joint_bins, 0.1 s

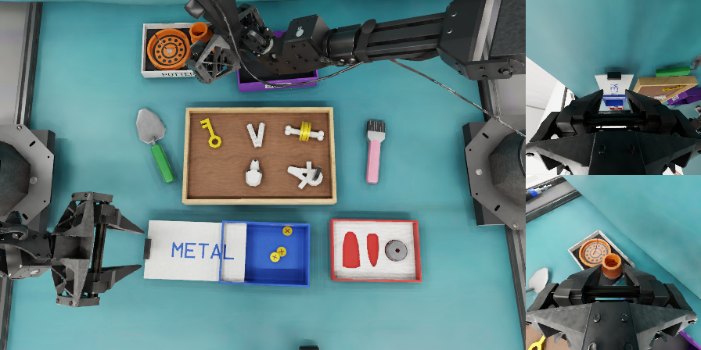R joints -20 38 0 90 -16 -75, 261 102 46, 51 62 -60, 76 -65 -4, 41. L joints -36 -17 58 34 28 120, -123 202 86, -4 -50 -87, 100 -6 -1, 47. Camera -128 -3 673, 20 0 -98, -2 -100 0

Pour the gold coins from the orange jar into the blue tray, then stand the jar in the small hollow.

128 128 128 124 128 133 0 128 128 128 128 128 128 190
